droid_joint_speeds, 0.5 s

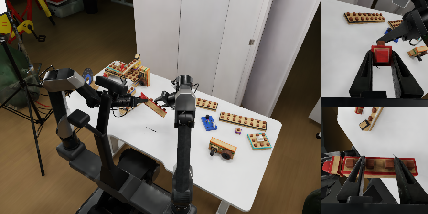R joints 28 127 -100 36 46 18, 348 -13 155, -4 78 -63, 36 -57 -74, 45. L joints -52 96 -35 -40 20 -35, 288 46 200, 81 -49 -31, -33 -83 44, 31. Camera -457 -517 1042, 61 38 -69, 53 -85 0

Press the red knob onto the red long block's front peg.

[0.00, 0.00, 0.01, 0.00, 0.00, 0.00, 1.00, -0.01, 0.02, -0.03, 0.01, 0.04, -0.02, 1.00]
